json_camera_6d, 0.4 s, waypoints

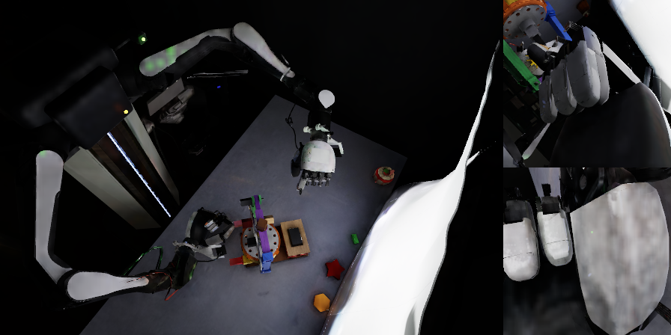R -66 192 932, 97 -11 20, 21 81 -54, 0, tips 12 83 74, 10 58 77, 20 74 15, 38 74 5, 55 71 -2. L 138 41 838, -57 57 60, 9 76 -64, 33, tips 22 -100 76, 22 -41 77, 18 -72 14, 37 -71 2, 52 -70 -7. Camera 951, 0 -49 -87
{"right": {"position": [-0.066, 0.192, 0.932], "rotation": [0.101, -0.569, -0.816, 0.206, 0.815, -0.542], "gripper": 0.000, "thumb": [0.012, 0.083, 0.074], "index": [0.010, 0.058, 0.077], "middle": [0.020, 0.074, 0.015], "ring": [0.038, 0.074, 0.005], "little": [0.055, 0.071, -0.002]}, "left": {"position": [0.138, 0.041, 0.838], "rotation": [0.818, 0.312, 0.483, 0.087, 0.763, -0.640], "gripper": 0.033, "thumb": [0.022, -0.100, 0.076], "index": [0.022, -0.041, 0.077], "middle": [0.018, -0.072, 0.014], "ring": [0.037, -0.071, 0.002], "little": [0.052, -0.070, -0.007]}}

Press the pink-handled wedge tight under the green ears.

{"right": {"position": [-0.056, 0.187, 0.926], "rotation": [0.098, -0.576, -0.812, 0.202, 0.810, -0.550], "gripper": 0.000, "thumb": [0.012, 0.083, 0.074], "index": [0.010, 0.058, 0.077], "middle": [0.020, 0.074, 0.015], "ring": [0.038, 0.074, 0.005], "little": [0.055, 0.071, -0.002]}, "left": {"position": [0.138, 0.041, 0.838], "rotation": [0.818, 0.312, 0.483, 0.087, 0.763, -0.640], "gripper": 0.037, "thumb": [0.022, -0.099, 0.076], "index": [0.022, -0.041, 0.077], "middle": [0.018, -0.072, 0.014], "ring": [0.037, -0.071, 0.003], "little": [0.052, -0.070, -0.006]}}
